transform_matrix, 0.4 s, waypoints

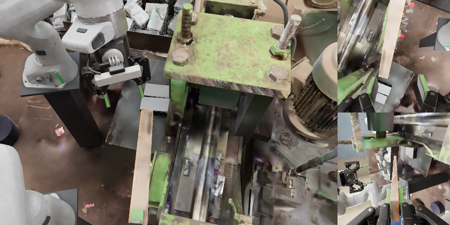R 302 -394 398, 20 89 -41, -7 -40 -91, 13. L 294 -125 409, 6 -34 -94, -98 -18 0, 74. Camera 347 -490 974, 7 48 -87, 99 -14 0
right matrix: 0.978 -0.069 0.198 0.302 -0.209 -0.401 0.892 -0.394 0.018 -0.913 -0.407 0.398; gripper: 0.013
left matrix: 0.165 -0.985 0.059 0.294 -0.925 -0.175 -0.337 -0.125 0.342 0.001 -0.940 0.409; gripper: 0.074

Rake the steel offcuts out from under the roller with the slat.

right matrix: 0.996 0.021 0.084 0.315 -0.071 -0.363 0.929 -0.351 0.051 -0.932 -0.360 0.393; gripper: 0.000
left matrix: 0.167 -0.984 0.060 0.294 -0.925 -0.177 -0.337 -0.128 0.342 0.001 -0.940 0.408; gripper: 0.075
